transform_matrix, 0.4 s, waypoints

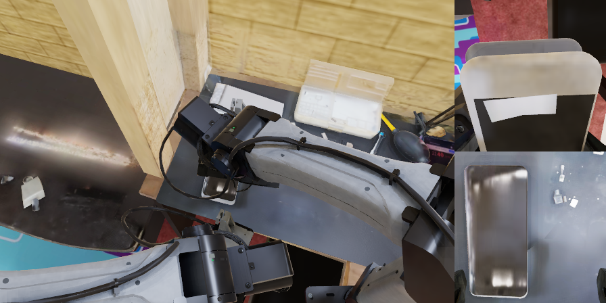R 252 -18 88, 32 -9 -94, -20 -98 2, 98. L 35 37 87, 0 0 -100, -41 -91 0, 60. Camera 0 15 703, 42 -1 -91, -2 -100 0
right matrix: 0.925 -0.200 0.323 0.252 -0.181 -0.980 -0.088 -0.018 0.334 0.023 -0.942 0.088; gripper: 0.098
left matrix: 0.914 -0.407 0.005 0.035 -0.407 -0.914 -0.003 0.037 0.005 0.001 -1.000 0.087; gripper: 0.060

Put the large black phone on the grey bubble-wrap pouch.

right matrix: 0.911 -0.222 0.349 0.261 -0.200 -0.975 -0.098 0.005 0.362 0.019 -0.932 0.089
left matrix: 0.912 -0.409 0.004 0.035 -0.409 -0.912 0.005 0.038 0.001 -0.006 -1.000 0.085; gripper: 0.020
